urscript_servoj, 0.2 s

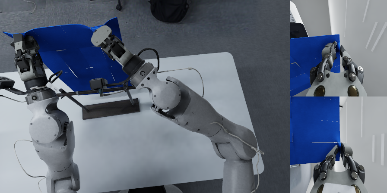R joints 8 -75 32 -80 -118 -20 12, 593 88 701, 70 66 27, -37 0 93, 8. L joints 28 -77 -82 -104 -22 39 27, 603 293 699, 90 19 40, -40 0 91, 8. Camera 248 1 1147, 33 -4 -94, -12 -99 0
servoj([0.1363, -1.3081, 0.5510, -1.3985, -2.0523, -0.3557, 0.2135]) # right
rq_move(238) # right
servoj([0.4918, -1.3356, -1.4266, -1.8150, -0.3873, 0.6788, 0.4747]) # left
rq_move(237) # left

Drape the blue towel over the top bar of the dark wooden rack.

servoj([0.1010, -1.2745, 0.5377, -1.5192, -2.0889, -0.3221, 0.2510]) # right
rq_move(255) # right
servoj([0.6111, -1.3067, -1.4494, -1.9447, -0.3595, 0.5967, 0.4868]) # left
rq_move(255) # left
